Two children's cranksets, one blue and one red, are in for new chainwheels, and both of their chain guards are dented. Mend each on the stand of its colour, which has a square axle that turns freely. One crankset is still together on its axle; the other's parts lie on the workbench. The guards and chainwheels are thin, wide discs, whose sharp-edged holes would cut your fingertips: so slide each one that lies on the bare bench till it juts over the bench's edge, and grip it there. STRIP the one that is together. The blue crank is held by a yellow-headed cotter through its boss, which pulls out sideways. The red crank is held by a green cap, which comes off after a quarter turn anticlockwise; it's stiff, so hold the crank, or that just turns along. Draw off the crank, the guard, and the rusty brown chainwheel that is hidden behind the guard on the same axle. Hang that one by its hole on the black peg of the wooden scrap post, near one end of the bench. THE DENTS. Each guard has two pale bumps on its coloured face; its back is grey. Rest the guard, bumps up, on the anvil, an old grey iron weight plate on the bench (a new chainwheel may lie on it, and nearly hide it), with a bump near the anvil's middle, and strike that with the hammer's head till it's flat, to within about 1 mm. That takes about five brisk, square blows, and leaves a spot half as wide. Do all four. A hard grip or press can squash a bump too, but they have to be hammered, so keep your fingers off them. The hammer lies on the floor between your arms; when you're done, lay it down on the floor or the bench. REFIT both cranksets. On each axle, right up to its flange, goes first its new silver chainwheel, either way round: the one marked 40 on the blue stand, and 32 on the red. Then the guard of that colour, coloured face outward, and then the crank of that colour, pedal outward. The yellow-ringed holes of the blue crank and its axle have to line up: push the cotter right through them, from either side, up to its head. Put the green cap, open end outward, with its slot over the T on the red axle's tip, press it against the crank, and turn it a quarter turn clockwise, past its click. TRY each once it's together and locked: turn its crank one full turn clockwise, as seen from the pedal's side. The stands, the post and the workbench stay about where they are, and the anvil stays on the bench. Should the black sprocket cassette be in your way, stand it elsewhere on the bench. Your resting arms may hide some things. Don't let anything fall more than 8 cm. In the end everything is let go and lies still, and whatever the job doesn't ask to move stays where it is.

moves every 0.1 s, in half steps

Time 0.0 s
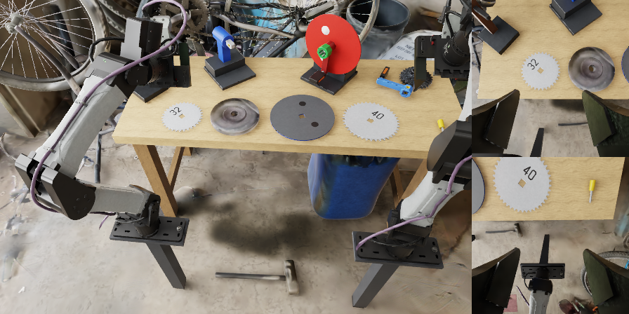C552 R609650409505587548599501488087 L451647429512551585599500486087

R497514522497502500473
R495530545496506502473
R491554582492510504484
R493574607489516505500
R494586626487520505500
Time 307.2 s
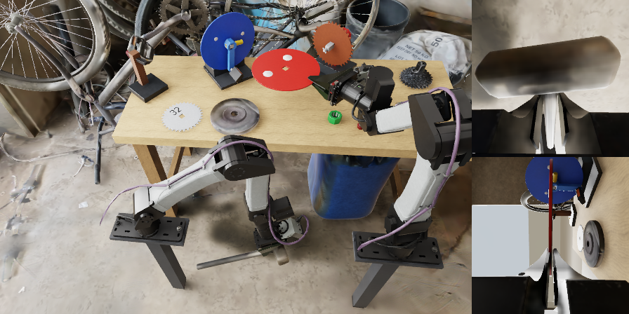C552 R544669448437498577500600502004 L507787368530594483510479403020

L530288509463468449490
L535282510463470445490
L535278513463470442490
L531276512464470440490
L524278512461472441490
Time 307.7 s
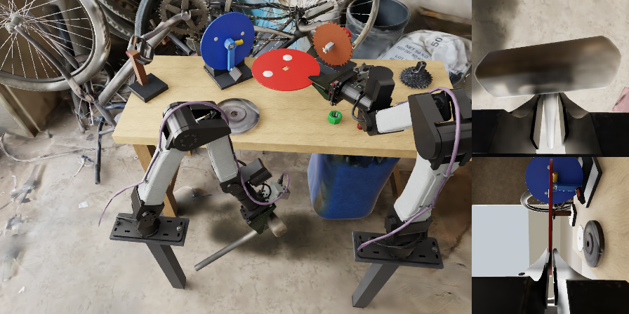C552 R544669448437498577500600502004 L504752373555581479524461411020

L513280509460474442490
L503282510456476444490
L493284507453476445490
L486286510450478445490
L481288509449480444490
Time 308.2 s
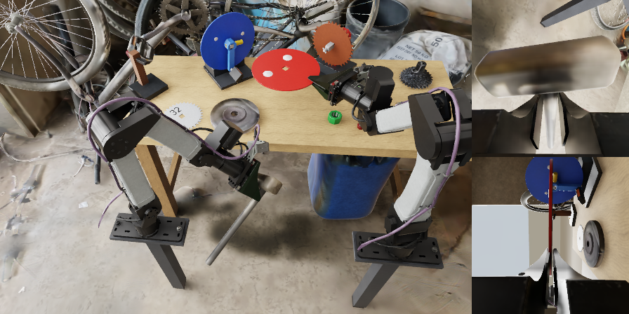C552 R544669448437498577500600502004 L502718383580558484530439426020

L475290514449484444490
L470290518452486444490
L465298536453488445490
L467298557458490441490
L468302583464492440490
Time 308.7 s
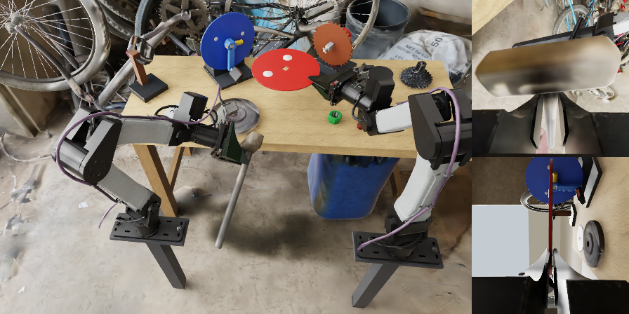C552 R544669448437498577500600502004 L494692397593535494529416454020

L465306595469492439490
L464316602476494441490
L462324605479496446490
L469332603486498451490
L474334599492500455490
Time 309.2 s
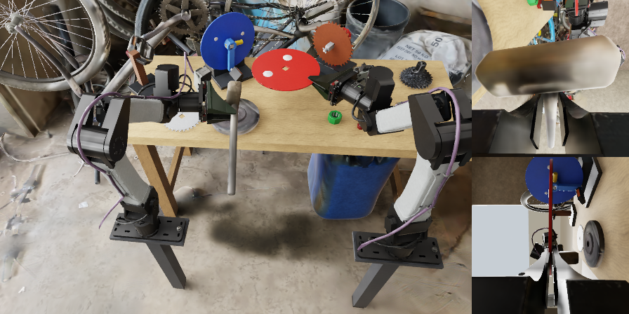C552 R544669448437498577500600502004 L487673425599512510514402483020

L488354575501504464490
L497372557506506470490
L498396520513510478490
L495412497519510484490
L492424484521510488490
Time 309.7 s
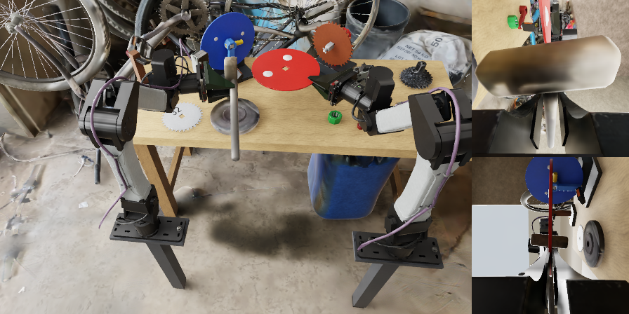C552 R544669448437498577500600502004 L487664437599502512503400492020

L492430484524508490490
L492432484523508492490
L492434487523506492490
L493440490523504492490
L494450491522502493490
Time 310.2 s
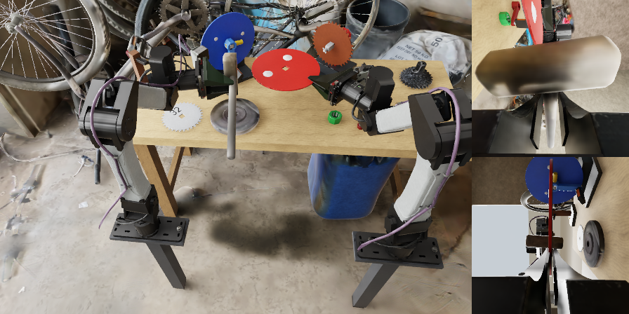C552 R544669448437498577500600502004 L487660436600499509500401489020

L494460491518500495490
L497472493514500498490
L498486499508498499490
L501500506
L501508508
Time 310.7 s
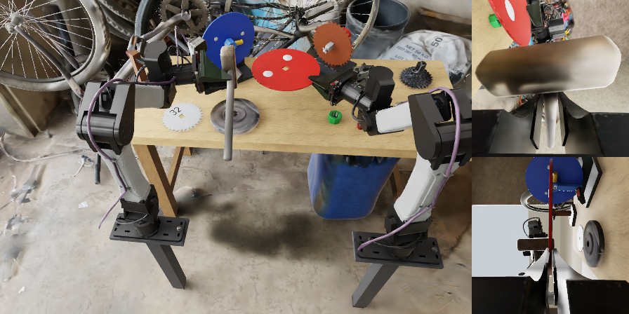C552 R544669448437498577500600502004 L486654434600496507497402480020

L501510508494496501490
L501510506494496501490
R493506500505504489497 L501510506494496501490
R488510499513510478497 L501510506494496501490
R477514501521518466497 L501510506
R473514500529526459497 L501510506
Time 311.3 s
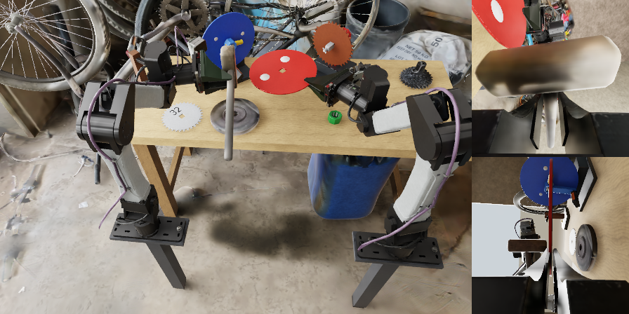C552 R540670449439500580510599508004 L486654434600496507497402480020

R471512496537540462497 L502510504
R474516492541552466497 L500510503
R481522479541570480497 L500510500
R489514470543582494497 L500508500
R490516456527592510497 L501508498
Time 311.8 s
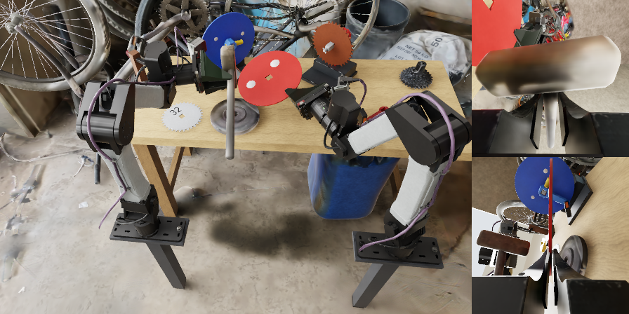C552 R526676442462491592532592522004 L486654435600496509498402482020

R494520442511598523497 L501506498
R482524428495586538497 L501506498
R468538424485572548497 L500506497
R460556435482554553497 L500506497
R453570442481540558497 L501504498
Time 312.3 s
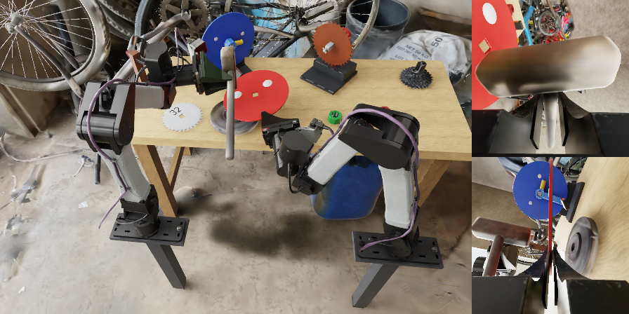C552 R510682426497491600521597509004 L486655435600497509498402482020

R468574458485528548497
R476574471488520538497
R495576487489514522497 L502520501
R503580495493510510497 L503538502
R508576499493506503497 L505556503499500502490
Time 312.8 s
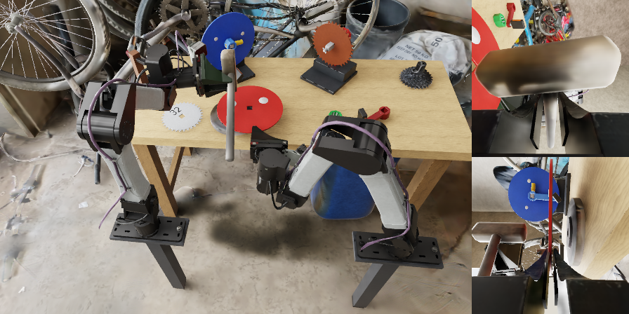C552 R504692421508497600501600503004 L486658435600497509499401485020

R507570497496504499497 L508562506
R505546496 L507540505
R505530496 L505516503510500500490
R503524495 L503498500514500498490
R502522497 L504494498512502496490
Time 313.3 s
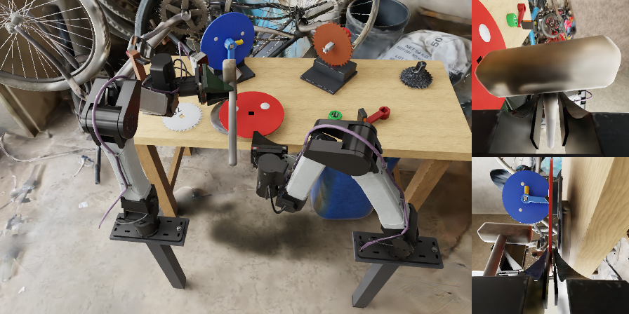C552 R505696421510497599501600503004 L486665436599499511500401488020

R502524497 L502492497511502498490
R502526497 L502494497510504497490
R502526497 L502496497506504499490
R502518497 L502498497
R502510497 L502500497
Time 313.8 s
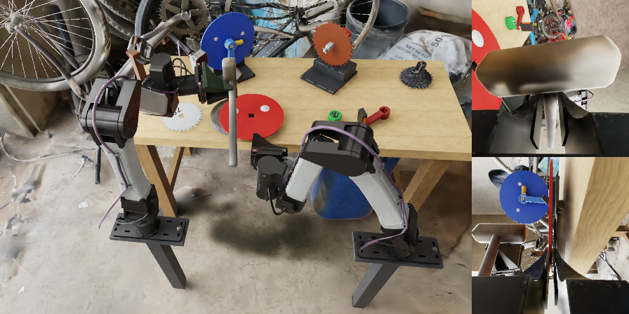C552 R505698421510498599500600502004 L486665436599498511500401484020

R502506497
R504506498
R504506498
R504506498
R503506500
R503504500
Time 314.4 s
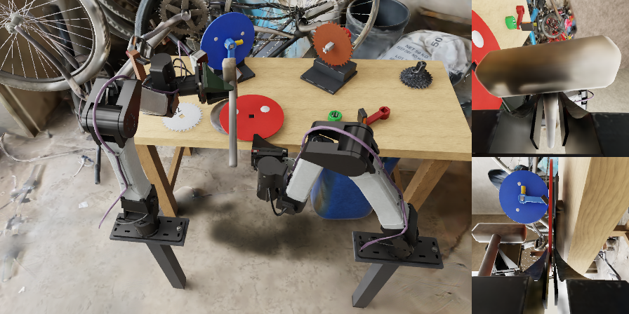C552 R505698420510498600500600502004 L487665436599498511500401484020

hold
hold
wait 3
R500504500
R500506500
R500506500
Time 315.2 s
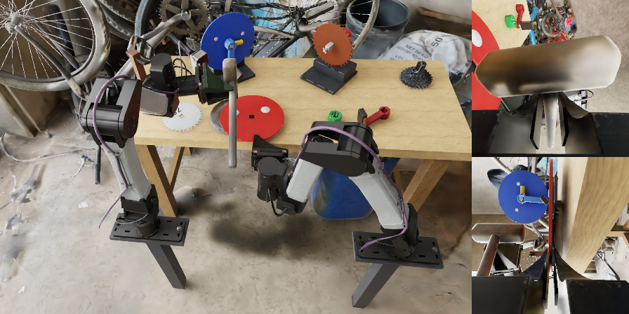C552 R505699420510498600501600502004 L487665436599498510499401484020

hold
hold
hold
hold
hold
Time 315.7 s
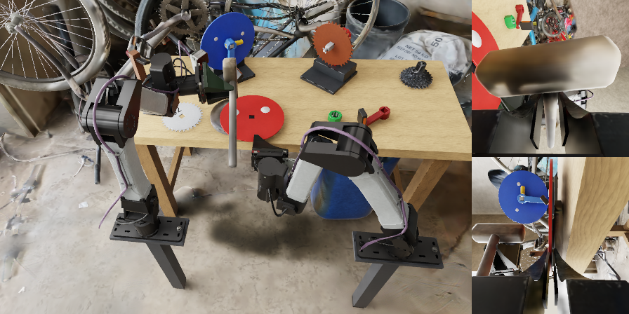C552 R505699420510498600500600502004 L487665436599498510499401483020

hold
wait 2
L497596505
L493692507500498500490
L492612504
L488480489
